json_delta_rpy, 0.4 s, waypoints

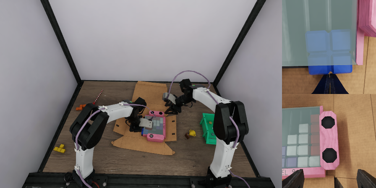R 396 -116 103, 8 62 -78, 99 -14 -1, 55. L 285 51 25, -3 -26 -97, -100 10 0, 0. Camera -130 48 804, 68 0 -73, 2 -100 1

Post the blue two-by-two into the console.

{"right": {"position": {"x": 0.1, "y": 0.0, "z": 0.0}, "rotation": {"roll": 0.0, "pitch": 0.1, "yaw": 0.0}, "grip": 0.64}, "left": {"position": {"x": -3.1, "y": -8.5, "z": -4.2}, "rotation": {"roll": 1.3, "pitch": 1.1, "yaw": 0.5}}}
